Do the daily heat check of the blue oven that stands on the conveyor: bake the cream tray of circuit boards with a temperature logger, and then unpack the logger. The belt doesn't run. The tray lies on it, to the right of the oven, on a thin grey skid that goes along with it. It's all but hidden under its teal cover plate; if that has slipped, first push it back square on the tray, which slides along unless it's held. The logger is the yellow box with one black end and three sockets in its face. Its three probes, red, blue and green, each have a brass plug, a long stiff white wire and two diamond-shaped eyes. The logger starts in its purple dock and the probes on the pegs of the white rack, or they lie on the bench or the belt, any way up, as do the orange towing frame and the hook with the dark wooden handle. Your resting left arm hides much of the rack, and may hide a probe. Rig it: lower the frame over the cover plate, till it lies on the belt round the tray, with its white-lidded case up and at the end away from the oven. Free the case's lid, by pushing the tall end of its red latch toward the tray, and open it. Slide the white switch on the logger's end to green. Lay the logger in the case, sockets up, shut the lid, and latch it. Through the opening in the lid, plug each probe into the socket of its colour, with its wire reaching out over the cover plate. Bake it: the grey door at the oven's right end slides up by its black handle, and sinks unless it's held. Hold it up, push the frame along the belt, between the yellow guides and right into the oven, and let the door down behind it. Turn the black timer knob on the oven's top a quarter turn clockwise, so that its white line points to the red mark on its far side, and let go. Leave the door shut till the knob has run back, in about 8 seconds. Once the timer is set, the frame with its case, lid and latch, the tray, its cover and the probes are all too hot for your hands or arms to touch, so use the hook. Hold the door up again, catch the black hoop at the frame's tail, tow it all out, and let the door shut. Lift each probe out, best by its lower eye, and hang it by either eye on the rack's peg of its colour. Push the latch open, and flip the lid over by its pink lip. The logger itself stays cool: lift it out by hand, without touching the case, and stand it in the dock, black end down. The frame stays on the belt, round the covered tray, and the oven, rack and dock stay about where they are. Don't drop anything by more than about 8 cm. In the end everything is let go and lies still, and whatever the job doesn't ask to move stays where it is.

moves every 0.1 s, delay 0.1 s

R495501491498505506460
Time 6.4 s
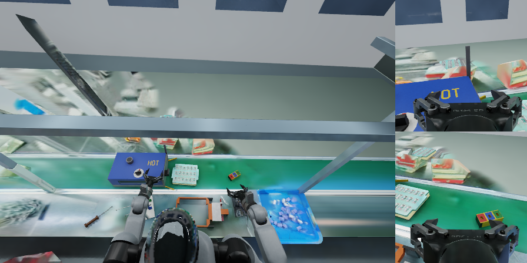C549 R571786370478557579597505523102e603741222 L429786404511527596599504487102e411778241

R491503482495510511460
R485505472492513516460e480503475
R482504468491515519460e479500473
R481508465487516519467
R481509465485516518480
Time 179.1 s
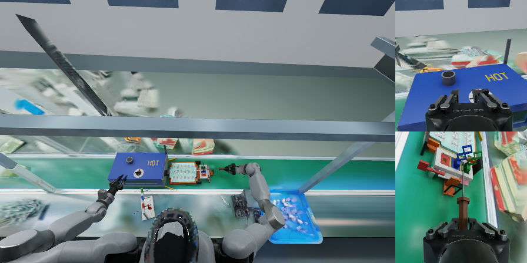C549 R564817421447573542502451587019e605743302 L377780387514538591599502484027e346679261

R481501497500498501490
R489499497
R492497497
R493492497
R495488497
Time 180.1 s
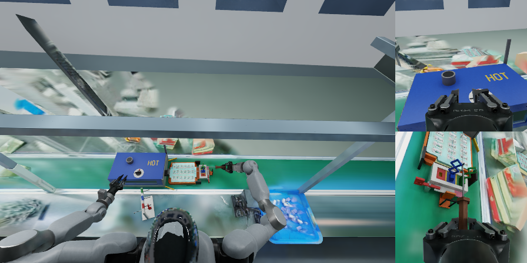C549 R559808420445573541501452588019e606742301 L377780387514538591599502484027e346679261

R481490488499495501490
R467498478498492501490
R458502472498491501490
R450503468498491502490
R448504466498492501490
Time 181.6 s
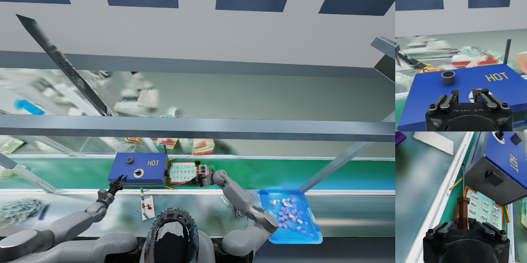C549 R491806383435572523478453586019e597754298 L377780387514538591599502484027e346679261

R447500464
R448501465501499500490
R454501468501500499490
R460500471501501499490
R473499480
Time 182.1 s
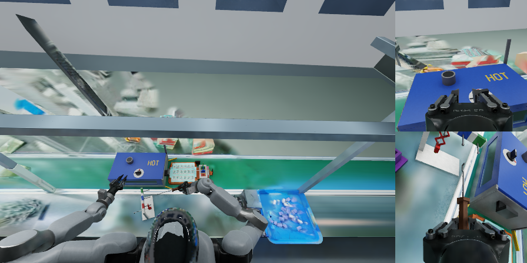C549 R468806371437573526478452585019e588761301 L377780387514538591599502484027e346679261

R482500484
R493501493
R496501496e495505496
R499501497e497505496
R499500496
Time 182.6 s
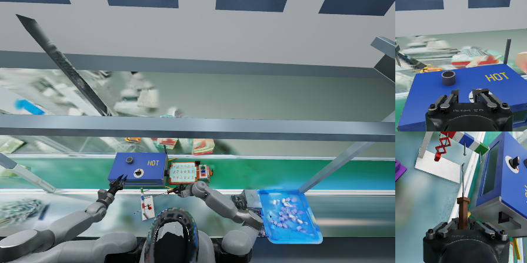C549 R463806368436573526478451585019e585763301 L377780387514538591599502484027e346679261

R500501497
R500501498
R500501498
R500501498
R500501498
R500501498
R500501498
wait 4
R516501504500501500490
R532502509
R551504517501503499490
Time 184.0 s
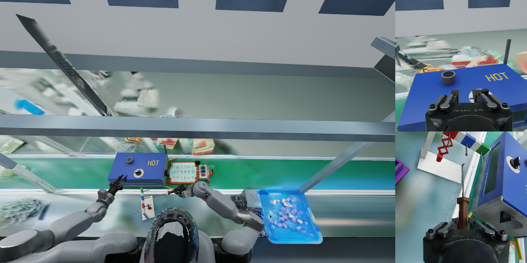C549 R467807367436573525478452585019e587763298 L377780387514538591599502484027e346679261

R559504520501503499490
R563505520500503499490
R564505523500503500490
R564506524500504500490
R565507525500504499490
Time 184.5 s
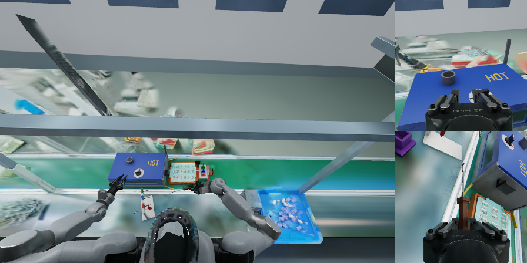C549 R499808376437573527481452585019e603753289 L377780387514538591599502484027e346679261

R563507525500504499490
R564507527500505499490
R563507528500505499490
R563507530500504499490
R562506532500505499490
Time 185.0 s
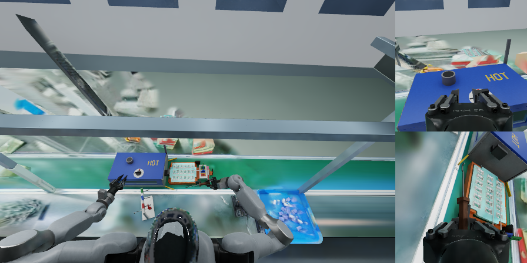C549 R526811386438573530485452586019e611746285 L377780387514538591599502484027e346679261

R562506535500506499490e500498503
R558507538500506500490e495502509
R555508542500507500490
R548507545500507500490
R542507547500508500490
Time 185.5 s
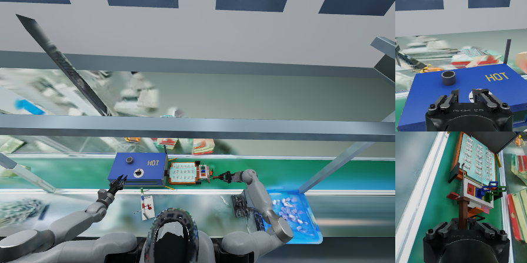C549 R554815402441573535491452587019e610745289 L377780387514538591599502484027e346679261

R528506543500507500490
R518506537500506500490
R508504526500505500490
R504503517500504500490
R502501509
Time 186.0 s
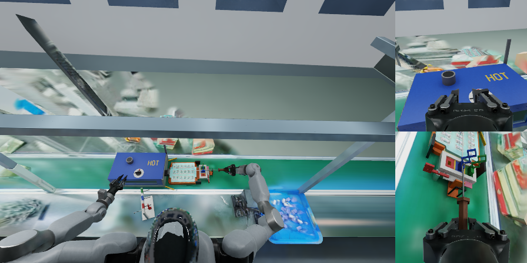C549 R566818419445573540500452588019e603746301 L377780387514538591599502484027e346679261

R501500504
R501499502
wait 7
R495500499
R489501499
R490501498
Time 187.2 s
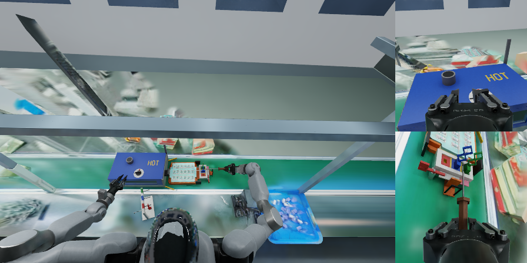C549 R565818421446573541502452587019e603746302 L377780387514538591599502484027e346679261

R490501497
R491500498
R493500498
R493501498
R492501498
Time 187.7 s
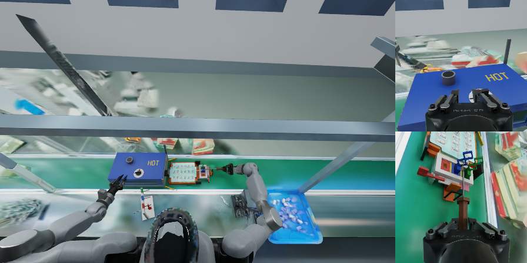C549 R561818420446573541501452587019e602747302 L377780387514538591599502484027e346679261

R492501498
R492500499
R492501499
R494501499
R497501498
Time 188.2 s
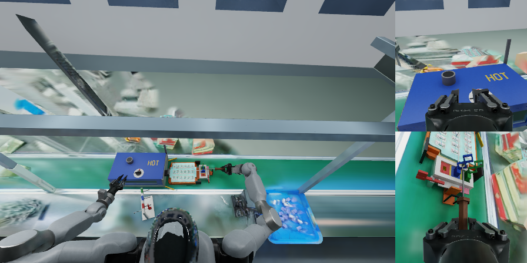C549 R558818420446573541501452587019e602747302 L377780387514538591599502484027e346679261

R499501498
hold
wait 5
R499495500
R498491500
R499487500
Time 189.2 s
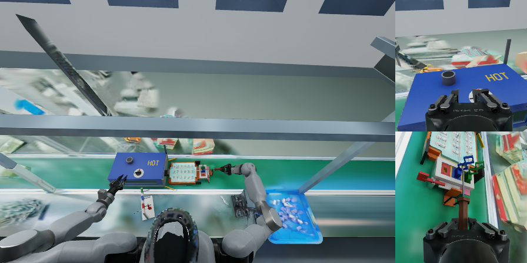C549 R557817420446573541501452588019e602747301 L377780387514538591599502484027e346679261

R500485501
R500482502
R500480501
R497477500500498501490
R495475498
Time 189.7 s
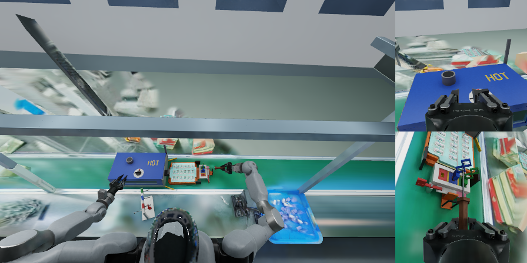C549 R557809419445574540500453588019e604746300 L377780387514538591599502484027e346679261

R486482494500496501490
R478490488500494501490
R465496480499492502490
R455500473499491502490
R450502470499492501490
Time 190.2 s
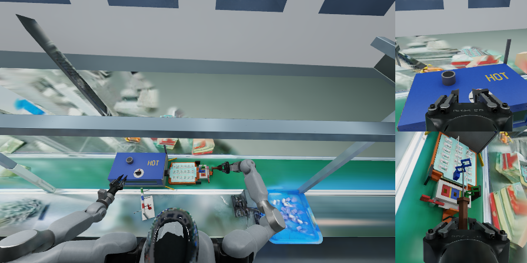C549 R545804412440573534493453588019e605745299 L377780387514538591599502484027e346679261

R448501469499492501490
R448499469500493501490
R448500469500494501490
R448500468500494501490
R448499469500495501490
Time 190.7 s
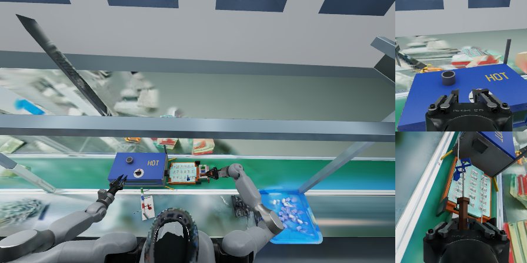C549 R520805398437573527484454587019e602750297 L377780387514538591599502484027e346679261

R448499469500495501490
R448499469501495501490
R448500469501496501490
R448499468500496501490
R448499467500496500490
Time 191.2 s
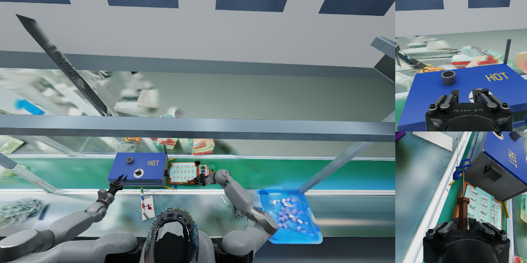C549 R495806385435572523479454586019e597756297 L377780387514538591599502484027e346679261

R448499468501497500490e479518501
R448499468e477519500
R448498467501498500490
R455498473502500499490
R461497476502501500490
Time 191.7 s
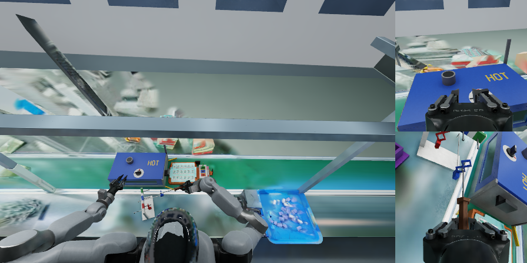C549 R471806372437573524477452585019e588763298 L377780387514538591599502484027e346679261

R474499483
R482499488500500500490
R492499496
R495498497
R499499500
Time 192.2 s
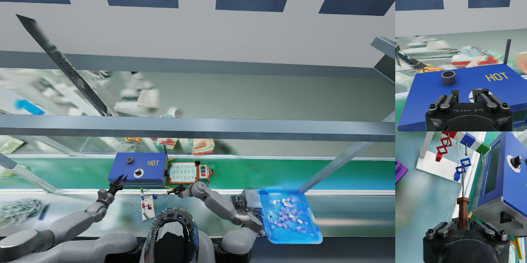C549 R463807367437574526478452585019e583766298 L377780387514538591599502484027e346679261

R499499500
hold
hold
hold
hold
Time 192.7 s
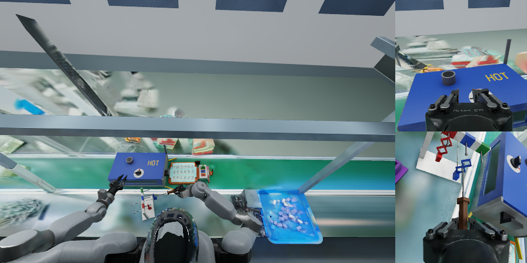C549 R463806367437573526478452585019e582766299 L377780387514538591599502484027e346679261

hold
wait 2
R492499497
R485499494
R481499492
R482500493
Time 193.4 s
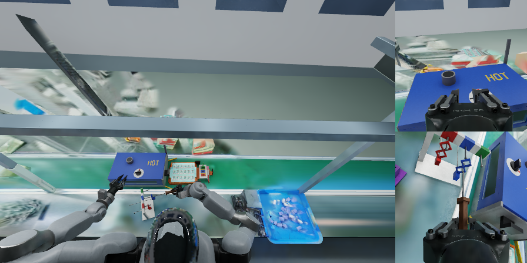C549 R458806365437573526478452585019e579767299 L377780387514538591599502484027e346679261

R484501494e484509497
R486501495e484510495
R491503495
R496505498
R499510500
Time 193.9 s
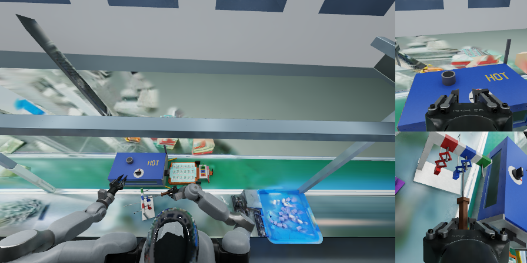C549 R452806363437573526478451585019e573770299 L377780387514538591599502484027e346679261

R500514500
R501515499e495508488
R501514500e494508487
R500508499
R501504500
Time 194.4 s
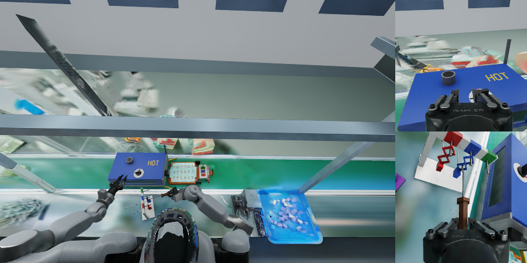C549 R452811363437573525478451585019e572772296 L377780387514538591599502484027e346679261

R508502503
R515502505
R520502507
R519501506
R515501504
